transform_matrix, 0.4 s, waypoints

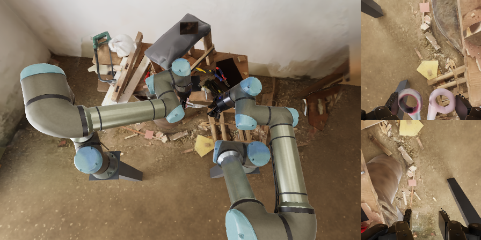R 237 -196 208, 10 36 -93, -97 25 -1, 38. L 307 -71 168, -3 -10 -99, 95 -32 0, 75. Camera -152 -13 1092, 36 -2 -93, -4 -100 1
right matrix: -0.230 -0.968 0.098 0.237 -0.899 0.250 0.360 -0.196 -0.373 -0.005 -0.928 0.208; gripper: 0.038
left matrix: 0.321 0.947 -0.030 0.307 0.942 -0.322 -0.097 -0.071 -0.102 0.003 -0.995 0.168; gripper: 0.075

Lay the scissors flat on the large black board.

right matrix: -0.230 -0.968 0.099 0.237 -0.899 0.250 0.360 -0.196 -0.373 -0.006 -0.928 0.208
left matrix: 0.425 0.904 -0.044 0.268 0.899 -0.427 -0.096 -0.127 -0.105 0.001 -0.994 0.168; gripper: 0.034
